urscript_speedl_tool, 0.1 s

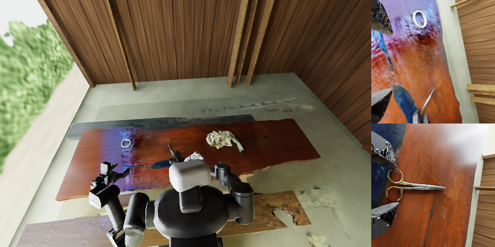R -129 1297 656, -38 62 69, 88 1 48, 64. L -468 1054 466, 23 58 78, 95 3 -30, 92. Camera 1306, -1 78 63, 100 2 0

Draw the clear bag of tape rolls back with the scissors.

speedl(in_tool([0.000, 0.000, 0.000, 0.00, 0.00, 0.00]), a=5) # right
rq_move(34) # right
speedl(in_tool([0.000, 0.000, 0.000, 0.00, 0.00, 0.00]), a=5) # left
rq_move(0) # left
